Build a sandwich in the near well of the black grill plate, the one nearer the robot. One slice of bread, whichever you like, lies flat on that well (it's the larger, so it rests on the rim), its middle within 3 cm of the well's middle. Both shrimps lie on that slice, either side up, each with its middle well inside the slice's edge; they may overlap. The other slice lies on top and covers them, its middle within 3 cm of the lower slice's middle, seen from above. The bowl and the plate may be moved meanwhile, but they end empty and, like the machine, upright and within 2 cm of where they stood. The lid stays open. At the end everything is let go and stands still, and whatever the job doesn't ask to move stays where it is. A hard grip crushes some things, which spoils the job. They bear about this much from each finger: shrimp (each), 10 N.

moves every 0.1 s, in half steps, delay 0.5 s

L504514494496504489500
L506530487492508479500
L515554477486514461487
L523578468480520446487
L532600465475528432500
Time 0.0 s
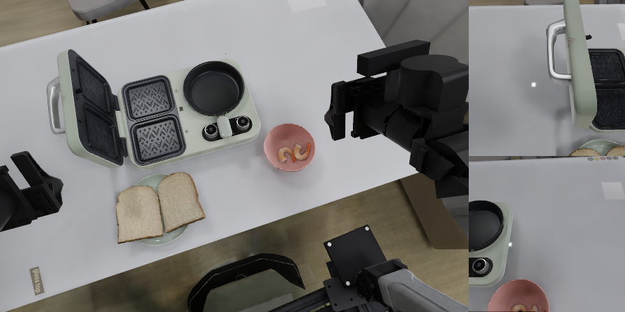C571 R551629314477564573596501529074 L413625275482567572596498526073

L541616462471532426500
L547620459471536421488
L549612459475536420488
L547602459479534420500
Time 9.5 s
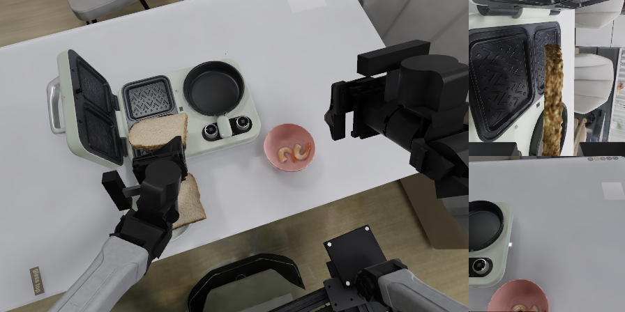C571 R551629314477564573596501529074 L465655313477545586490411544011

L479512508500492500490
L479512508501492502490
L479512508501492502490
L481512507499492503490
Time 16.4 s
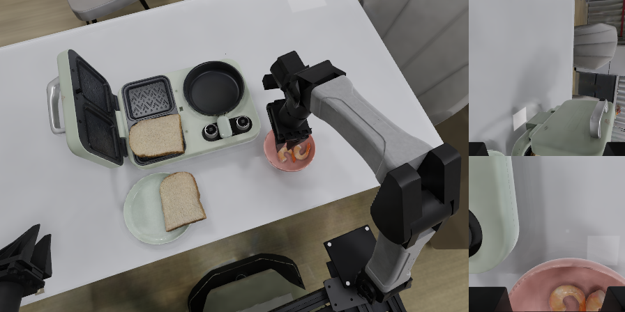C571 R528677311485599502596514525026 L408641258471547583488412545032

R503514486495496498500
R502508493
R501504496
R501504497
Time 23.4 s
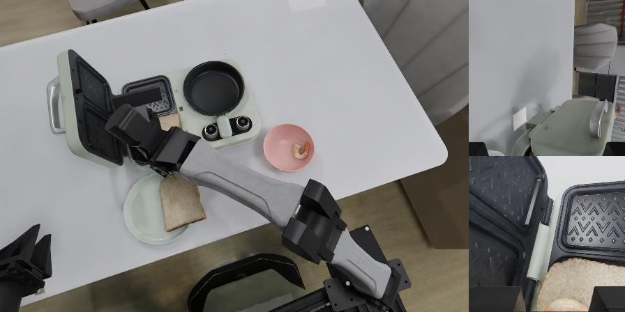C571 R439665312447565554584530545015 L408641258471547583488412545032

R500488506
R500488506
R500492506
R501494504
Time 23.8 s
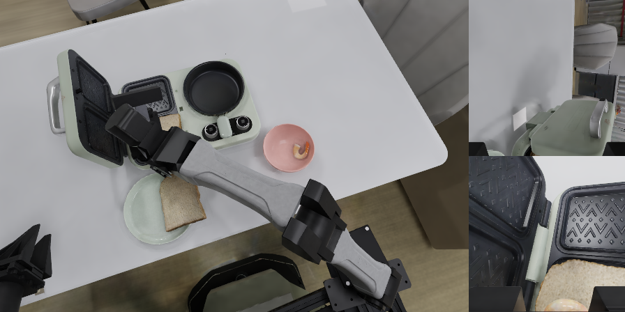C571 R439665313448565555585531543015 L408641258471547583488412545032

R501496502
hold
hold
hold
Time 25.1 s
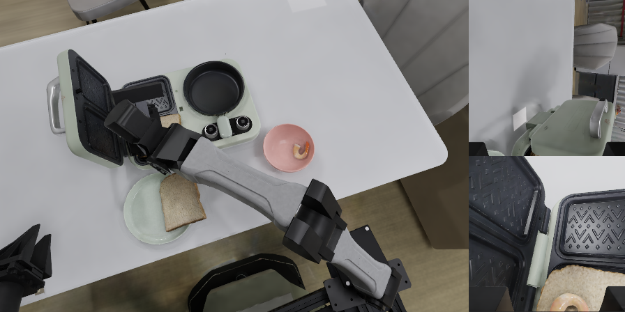C571 R441663313449566556585530542025 L408641258471547583488412545032

R656498501480546475500
R662514511480550473500
R662514513480552473500
R660508508482550475500
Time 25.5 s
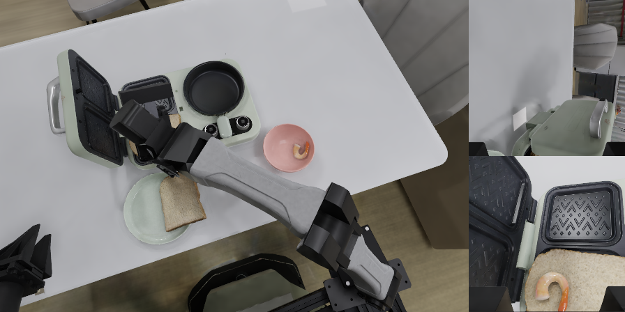C571 R452657308457571555589526536025 L408641258471547583488412545032

R657502504483548476500
R656500503485548476500
R656502501485548476500
R655506499484548474500
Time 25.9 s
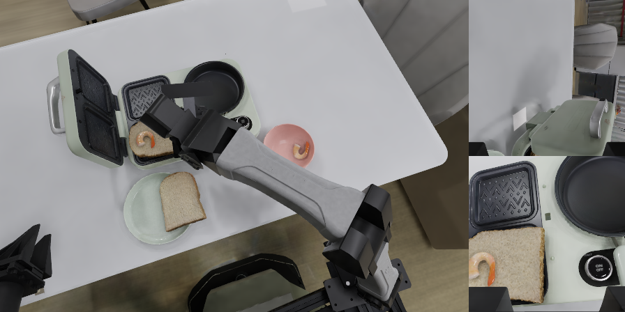C571 R478660309485585551599511510025 L408641258471547583488412545032

R657508498482546475500
R642512497485542476500
R628514496487538477500
R582526491493522486500
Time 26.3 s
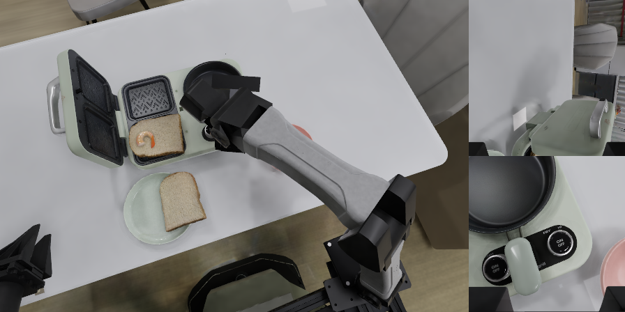C571 R505662310513590541598493484025 L408641258471547583488412545032

R543538489497510492500
R517528488
R510508486
R506496487
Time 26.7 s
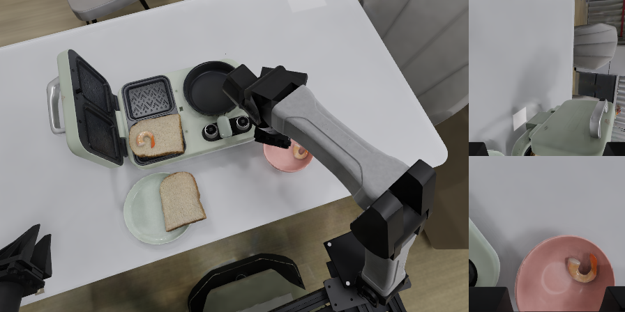C571 R529666311535590524589475462025 L408641258471547583488412545032

R504494488
R504494488
R504494488
R504492492
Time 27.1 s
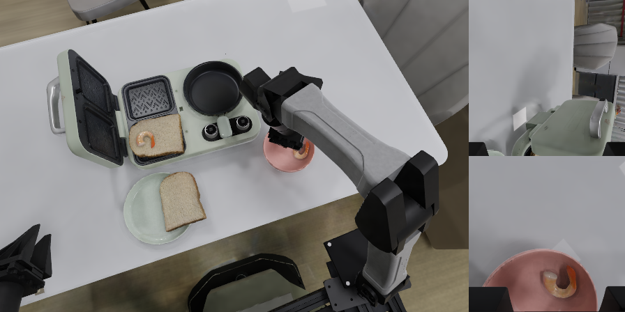C571 R534671311540590520586471459025 L408641258471547583488412545032

R502492495
R501494497
hold
hold
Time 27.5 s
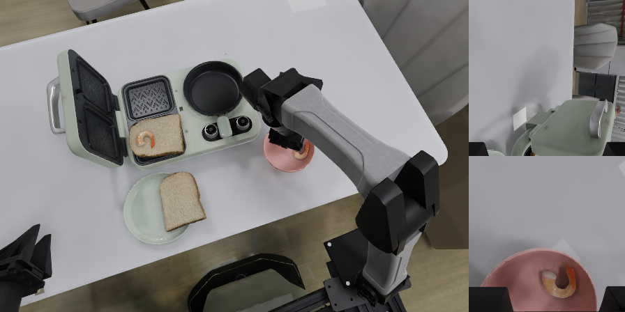C571 R534672310540590520586471458025 L408641258471547583488412545032

hold
R507518512505500502500
R515534529508498504500
R524542532508496504500
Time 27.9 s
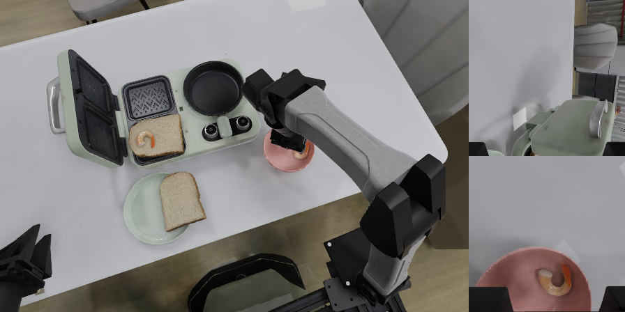C571 R535670310540589521586472458025 L408641258471547583488412545032

R536542534505496502500
R531524521
R522506507499494496500
R511496502499494496500
R507494502
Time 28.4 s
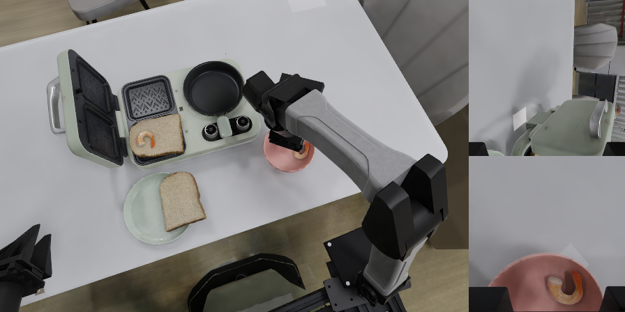C571 R534676314536589526587478456025 L408641258471547583488412545032

R505496502
R505496502
R504498501
R503498501
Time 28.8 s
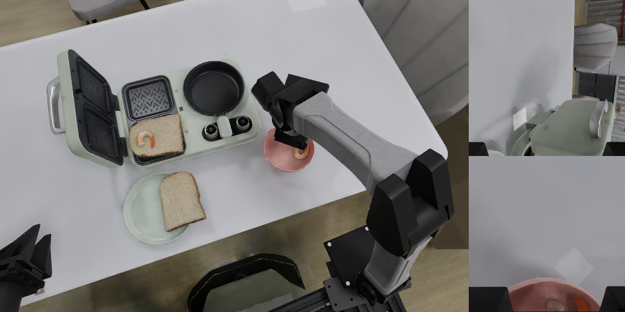C571 R537679316536589528587478456025 L408641258471547583488412545032

hold
hold
hold
R503506501498502501500
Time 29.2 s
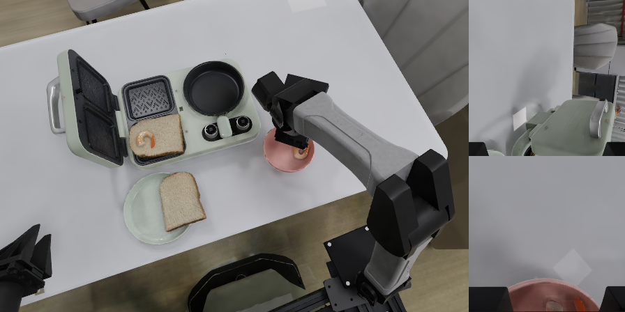C571 R538679316536589528588478458025 L408641258471547583488412545032

R503512501496500499500
R502512499
R499516498
R499522496495500498500
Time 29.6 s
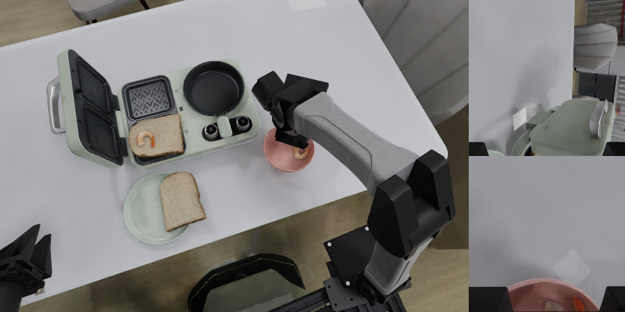C571 R538679316536589528588477458025 L408641258471547583488412545032

R500526494492500496500
R502532493490500495500
R501536491490500495500
R501540491487500494500
R502546489486500492500
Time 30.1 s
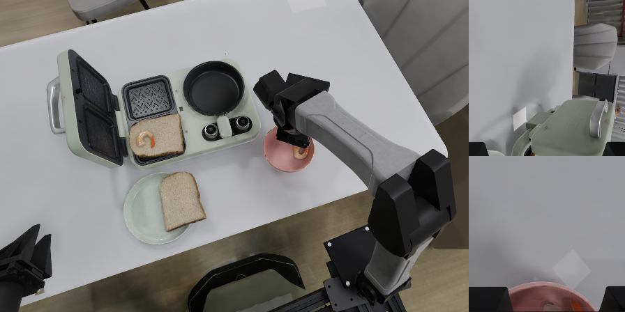C571 R538679317536589528588478458025 L408641258471547583488412545032

R502548489485500493500
R502546489486500492500
R502544489486500492500
R502544489487500494500
R502546489486500492500
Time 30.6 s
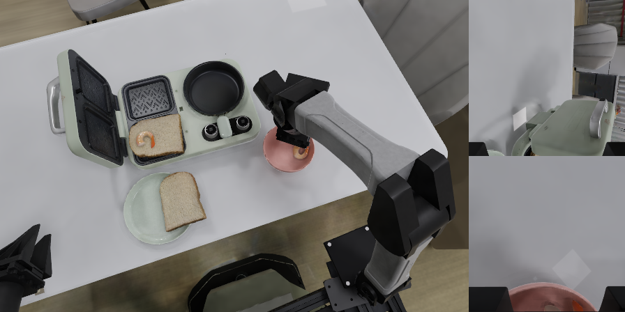C571 R539680317537589527588476458025 L408641258471547583488412545032

R504546488486500492500
R504546488485500493500
R504544488486500492500
R503548486485500493500
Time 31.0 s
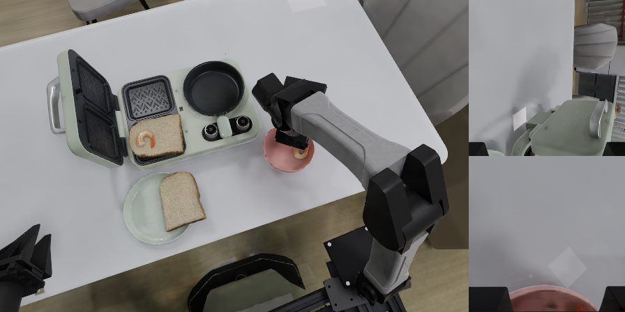C571 R539682316538589525587474459025 L408641258471547583488412545032

R500500500500500500500
hold
hold
hold
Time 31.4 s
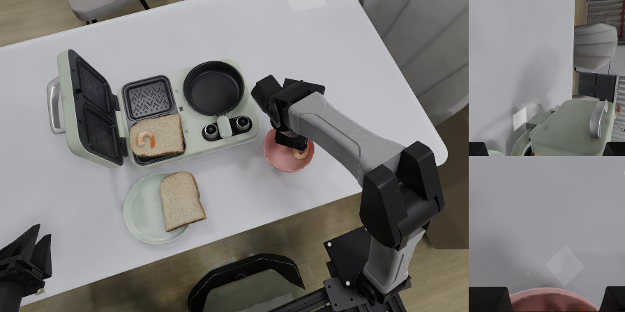C571 R539684316539589524587473459025 L408641258471547583488412545032

R502504499
R502508499
R502508499500500500488
R502506499500500500488
R504506499
R502504499
R504504499
R502504499
R502504499
R502504499
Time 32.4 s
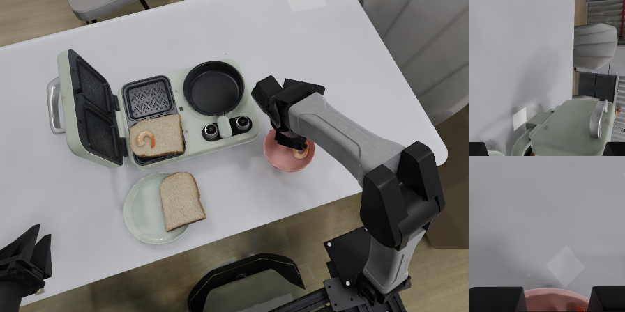C571 R539684316539589524587473460014 L408641258471547583488412545032

R501504497
R501504497
hold
R501504497
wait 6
R499482503503502503500
R496460506507502506500
R490426502517502513500
R478396499528500518500
R442378492533490526500
R411382484532482529500
R371410473525466529500
R347428473520458531500
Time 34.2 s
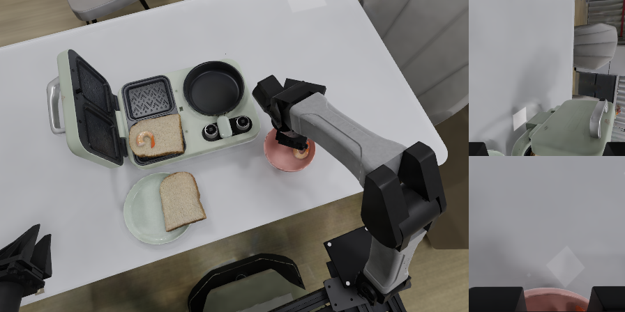C571 R540683316538589525587474459014 L408641258471547583488412545032

R333434480519454534500
R331430485519452534500
R327436493519452534500
R326452495515452529500
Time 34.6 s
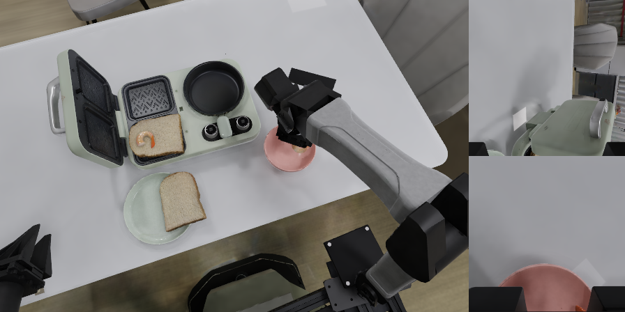C571 R531666314526587541593490464014 L408641258471547583488412545032

R328478501511452524500
R329498505509454520500
R333504508509454518500
R331498510511456517500
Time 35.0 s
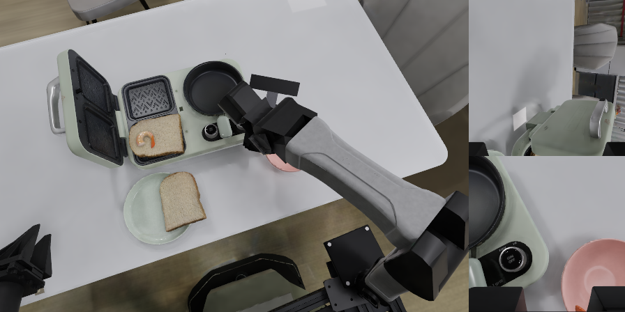C571 R506659311501584554599508486014 L408641258471547583488412545032

R337494508511456517500
R345494506511458519500
R377504502507466514500
R406516500506472511500
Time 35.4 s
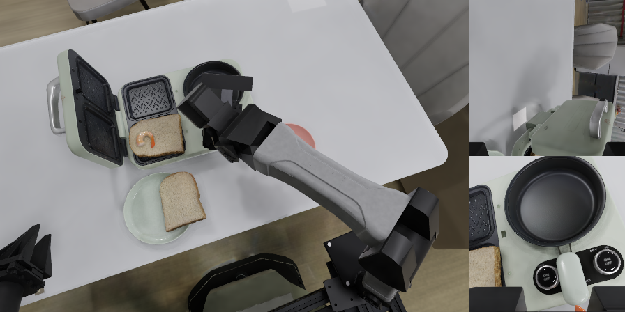C571 R481658314479579558598520509014 L408641258471547583488412545032

R435528498503482508500
R451534499502486506500
R464522494499490504500
R472514489499492503500
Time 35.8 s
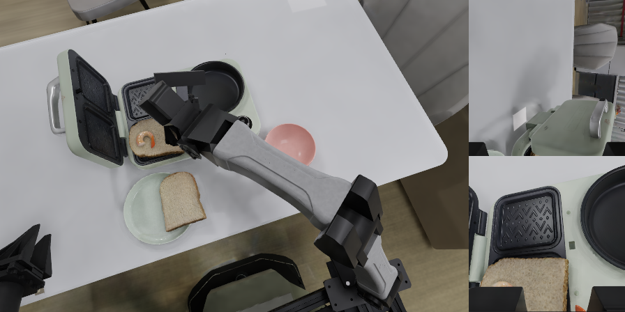C571 R459660318462573557593527527014 L408641258471547583488412545032

R476510487498492501500
R478508487498492501500
R478508487498492501500
R476506487498494501500
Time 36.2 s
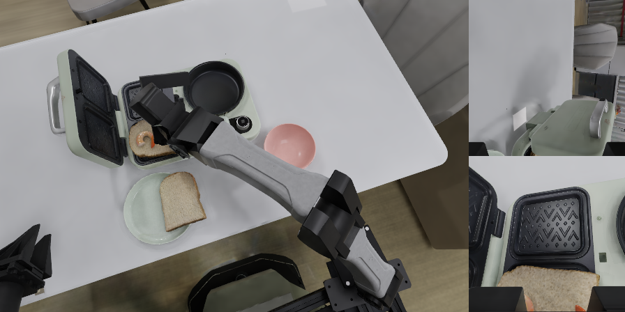C571 R453664320458571556590528532014 L408641258471547583488412545032

R479502489
R483498489
R490498491
R494500496
hold
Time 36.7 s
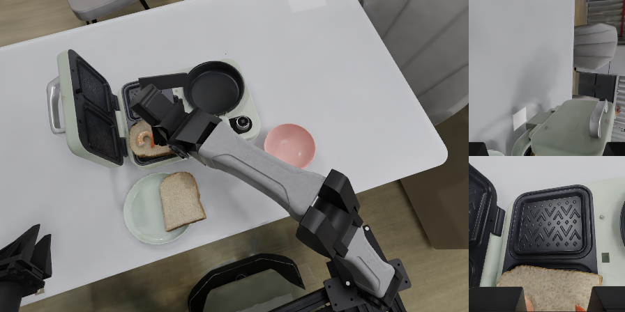C571 R453665320458571556590528533014 L408641258471547583488412545032

hold
hold
hold
hold
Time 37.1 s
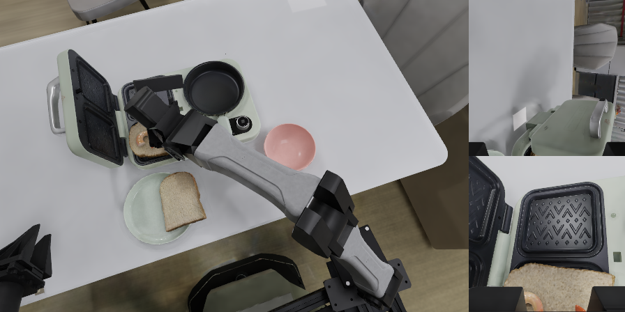C571 R450665318456571555589529535014 L408641258471547583488412545032

R501496502503500501513
R503496501503500501513
R507476495503500501506
R512458487
R529438468503498501500
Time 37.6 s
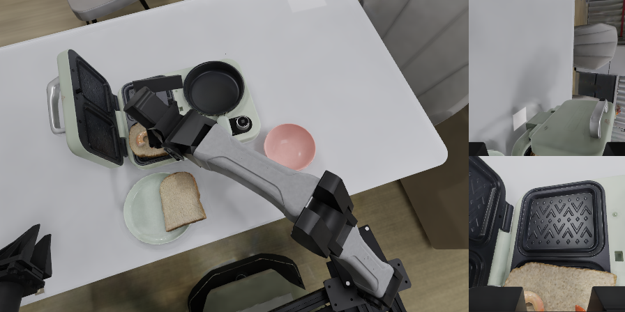C571 R450665318456571554589529535014 L408641258471547583488412545032

R537410455508496504500
R543410448525482504500
R542422453543470501500
R546456458555460493500
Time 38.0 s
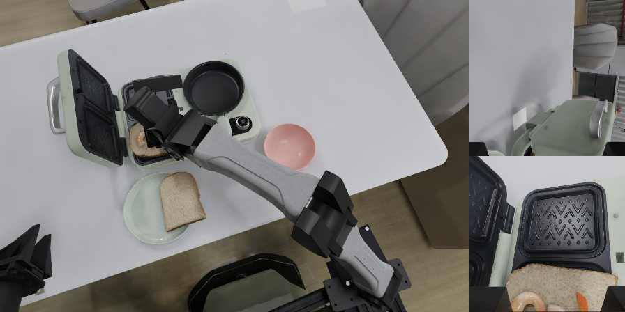C571 R451666318457573554590527534026 L408641258471547583488412545032

R554490461558458483500
R560510465559456476500
R560510467561456475500
R559500468564454477500
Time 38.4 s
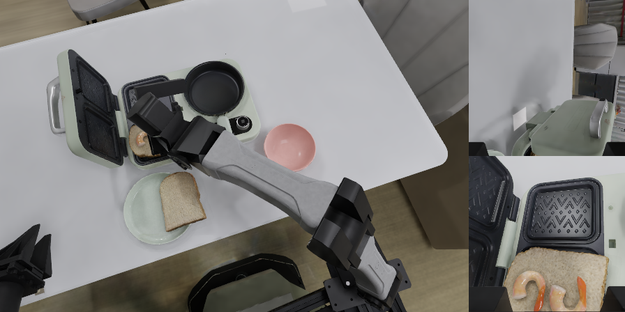C571 R454657311450566556585528544026 L408641258471547583488412545032

R553492466565452479500
R550492463565450480510
R547498459565450479510
R548504457565450479500
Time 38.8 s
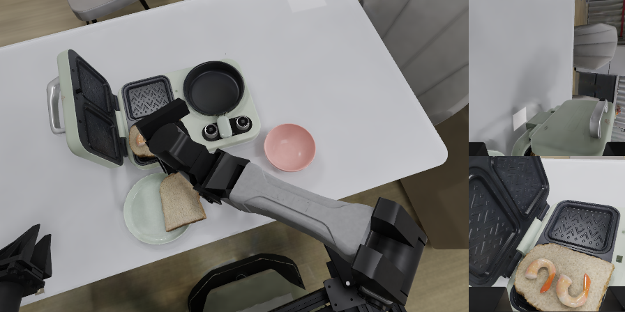C571 R459659305438550561573508568026 L408641258471547583488412545032

R546504456565448479500
R543504454565448480500
R541500455565448480500
R541502455566448482500
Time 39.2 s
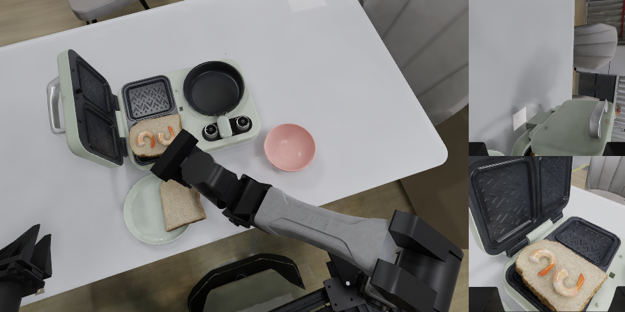C571 R465660301427534559555479581037 L408641258471547583488412545032

R542502457567448484500
R543502461567448484500
R543502461567448484500
R543498459567446486500
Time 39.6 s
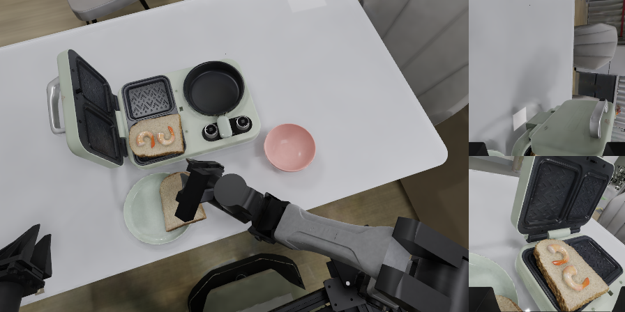C571 R469663294415523547530449581035 L408641258471547583488412545032

R541496455569446490500
R540496453569446492500
R537498450569444492500
R537500450569444490500
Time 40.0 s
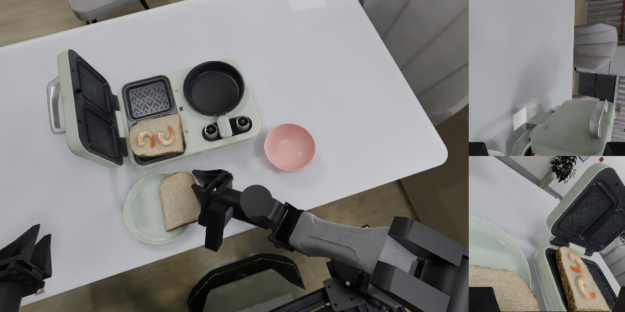C571 R474666289406519529506425566035 L408641258471547583488412545032

R538500448569444492500
R533504450564448496500
R527506452561450499500
R514520463543466501500
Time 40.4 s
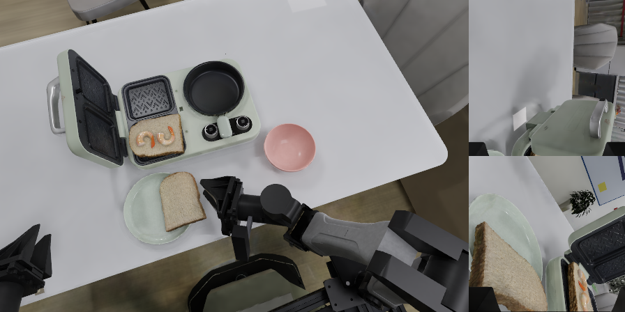C571 R480668284402519509486409538035 L408641258471547583488412545032

R503536473529480502500
R506536481513490502500
R512528485503496497500
R512508487
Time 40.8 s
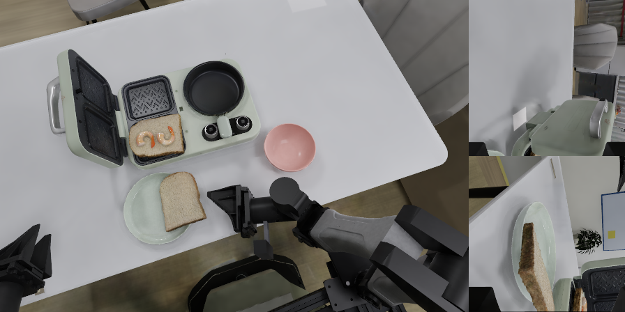C571 R483672279404525490474404506035 L408641258471547583488412545032

R511502490
R511502490
R512502491
R510500492
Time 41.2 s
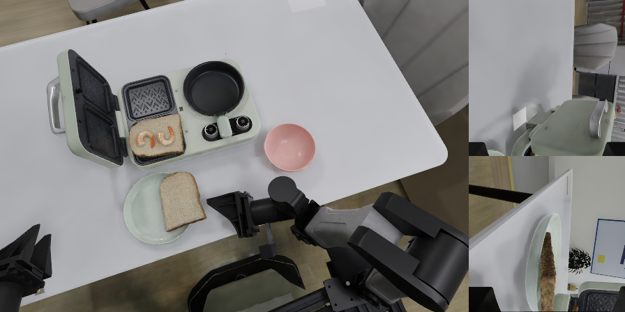C571 R483676277404525485475403493035 L408641258471547583488412545032

R507496495
R504492499
R501490502
R501490502
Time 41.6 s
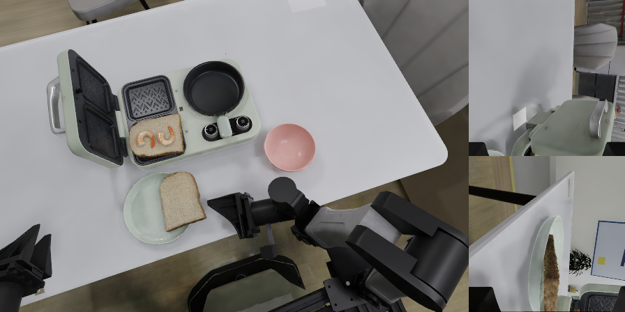C571 R483677276405526485475403493035 L408641258471547583488412545032

R501492502
R500496500
hold
hold
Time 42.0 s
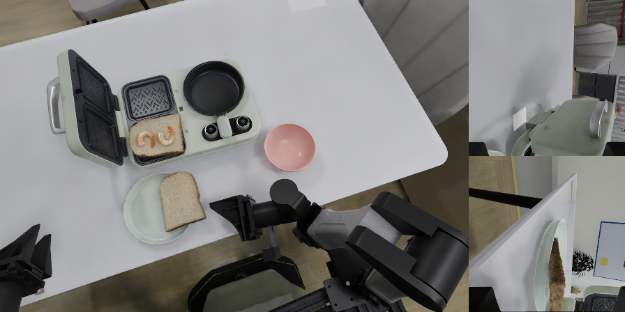C571 R484677275405526484474404493035 L408641258471547583488412545032

hold
R488504496502502499500
R474506493501506497500
R468512493501506496500
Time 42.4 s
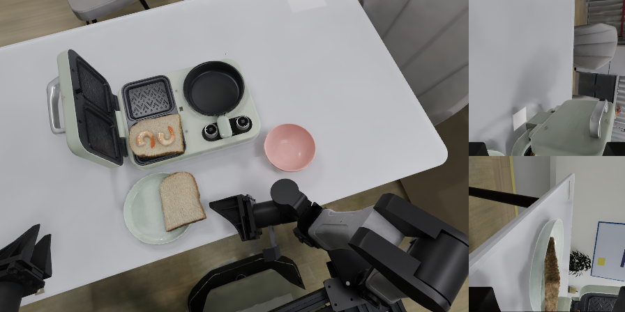C571 R484676275405526484475403492035 L408641258471547583488412545032

R467518502498508494500
R464518513497508497500
R461516516497508497500
R462516514497508497500
R461516510497506497500
